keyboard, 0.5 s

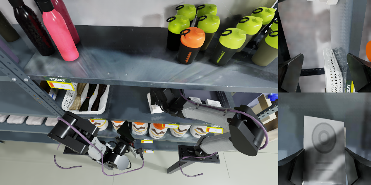R 117 713 457, -11 54 83, 99 -1 14, 67. L -65 747 281, 50 8 87, -5 100 -6, 87. Camera 820, 0 83 56, 100 0 0

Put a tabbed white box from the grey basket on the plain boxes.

R> d1 f12 x41
